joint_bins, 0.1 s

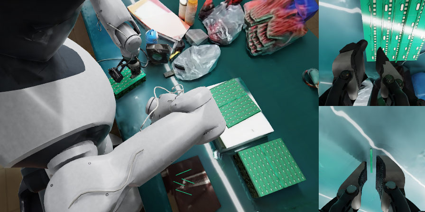R joints 8 -97 -59 -90 -125 -28 -17, 278 -26 13, 0 0 -100, -63 78 0, 11. L joints -25 -44 60 -115 119 -39 10, 293 268 118, 1 0 -100, -16 99 0, 10. Camera 105 -336 968, 22 40 -89, 88 -48 0

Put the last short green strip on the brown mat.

127 128 128 129 128 128 128 24 128 128 128 128 128 128 128 22
